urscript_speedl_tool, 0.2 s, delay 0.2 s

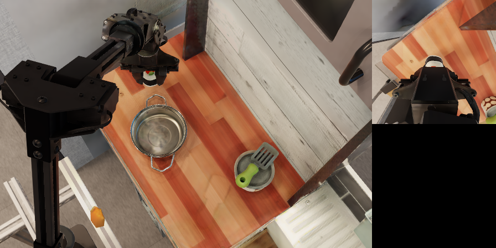R -62 783 393, -1 100 -2, 100 1 -3, 25. Camera 848, 0 93 36, 100 0 0

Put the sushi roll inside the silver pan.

speedl(in_tool([-0.139, 0.023, -0.012, 0.00, 0.00, 0.00]), a=5)
rq_move(167)
